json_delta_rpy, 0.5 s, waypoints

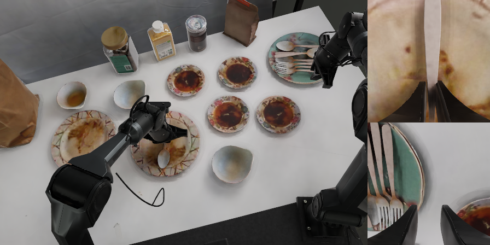R 389 -435 106, 16 7 -99, -93 35 -12, 23. L 340 69 25, 10 -2 -99, -28 -96 -1, 8. Camera -19 -13 838, 44 1 -90, -23 -97 -12

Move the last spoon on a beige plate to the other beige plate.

{"right": {"position": {"x": -0.8, "y": 6.5, "z": 0.0}, "rotation": {"roll": 0.0, "pitch": 0.1, "yaw": 1.0}, "grip": 0.30}, "left": {"position": {"x": 2.3, "y": -0.7, "z": -1.0}, "rotation": {"roll": -0.1, "pitch": -0.3, "yaw": 0.0}, "grip": 0.23}}
